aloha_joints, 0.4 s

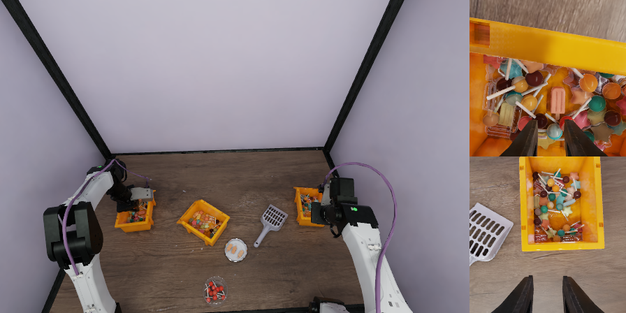R joints -10 68 61 -53 -1 -1, 289 -351 177, 48 -8 -87, -16 -99 0, 21. L joints 8 123 98 -64 9 85, 415 339 49, 5 -15 -99, -97 -24 -1, 19. Camera -55 -30 873, 66 -5 -75, -5 -100 1
[0.133, 2.142, 1.710, -1.109, 0.154, 1.478, 0.22, -0.172, 1.193, 1.072, -0.933, -0.009, -0.012, 0.24]

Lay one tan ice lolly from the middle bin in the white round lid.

[0.126, 2.169, 1.681, -1.088, 0.144, 1.492, 0.23, -0.172, 1.193, 1.072, -0.933, -0.009, -0.012, 0.24]
